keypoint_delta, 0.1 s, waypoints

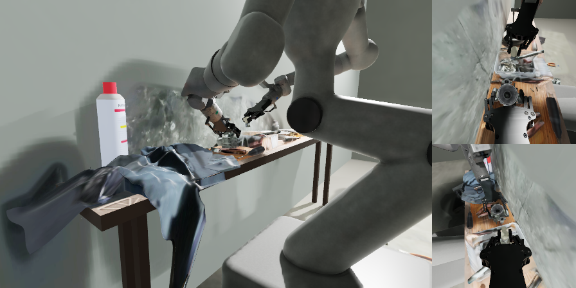R 136 86 1065, -69 55 -47, -57 0 82, 22. L 51 137 973, 40 58 71, 87 -1 -49, 69. Camera 200, 0 18 98, 100 0 0

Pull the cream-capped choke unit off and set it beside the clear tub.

R510500511494504515518504477 L496491496505496501497495506
